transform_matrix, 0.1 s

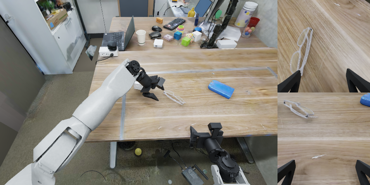R 442 -240 36, 92 2 -40, 1 -100 -2, 89. L 611 -50 92, -19 -68 -70, -83 50 -26, 68. Camera 161 61 665, 63 0 -78, 0 -100 0
right matrix: 0.396 0.013 0.918 0.442 -0.016 -1.000 0.021 -0.240 0.918 -0.023 -0.395 0.036; gripper: 0.089
left matrix: -0.528 -0.827 -0.194 0.611 -0.533 0.500 -0.682 -0.050 0.661 -0.257 -0.705 0.092; gripper: 0.068

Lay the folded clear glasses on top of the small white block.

right matrix: 0.395 0.012 0.918 0.442 -0.016 -1.000 0.020 -0.240 0.918 -0.023 -0.395 0.036
left matrix: -0.632 -0.750 -0.195 0.641 -0.630 0.643 -0.435 -0.095 0.452 -0.152 -0.879 0.097; gripper: 0.069
